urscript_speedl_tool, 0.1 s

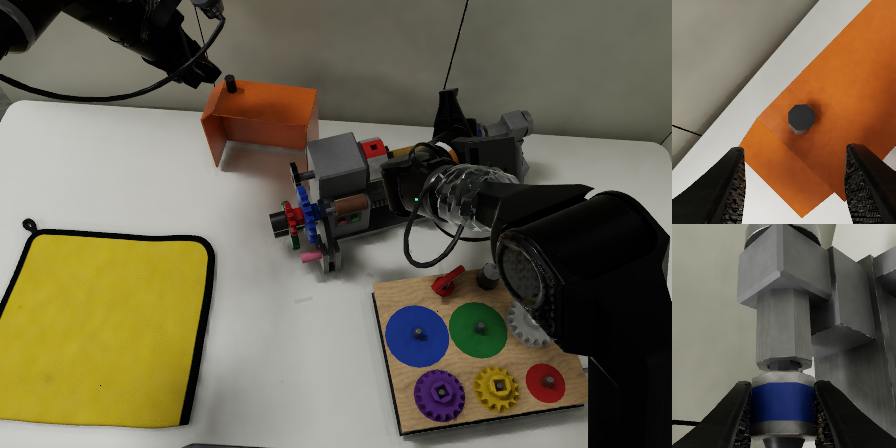R 205 593 500, 54 46 70, 18 75 -63, 26. L -181 491 543, 46 82 34, 59 1 -81, 39. Camera 708, 0 86 51, 100 0 0

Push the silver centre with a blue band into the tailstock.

speedl(in_tool([0.034, -0.001, 0.012, -0.02, 0.18, 0.00]), a=5) # right
rq_move(255) # right
speedl(in_tool([0.000, 0.000, 0.000, 0.00, 0.00, 0.00]), a=5) # left
rq_move(154) # left
